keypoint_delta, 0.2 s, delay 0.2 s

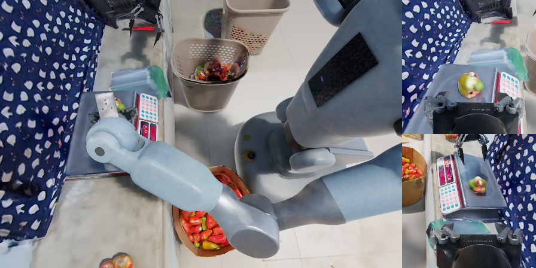R -222 514 606, -40 71 -58, -91 -40 14, 87. L -296 559 329, -39 67 63, 92 24 31, 95. Camera 750, 0 92 39, 100 0 0

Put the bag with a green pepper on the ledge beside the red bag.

R500500500504502499496498501 L488518517500501500500500500
